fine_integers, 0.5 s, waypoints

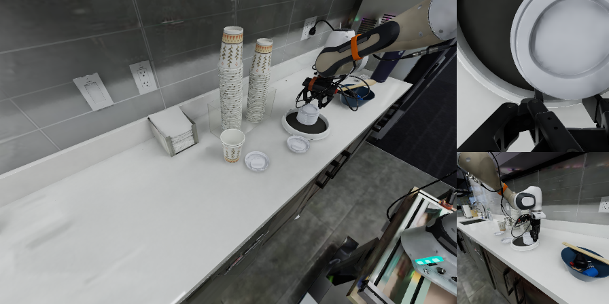R 612 -228 43, -2 2 -100, 98 22 -2, 45. Camera 271 601 579, 52 -43 -74, -63 -77 0
61249,-22818,4320,-19472,-24271,-43,4507

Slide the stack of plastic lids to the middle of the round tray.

60079,-19319,4573,-19849,-24382,23,4571
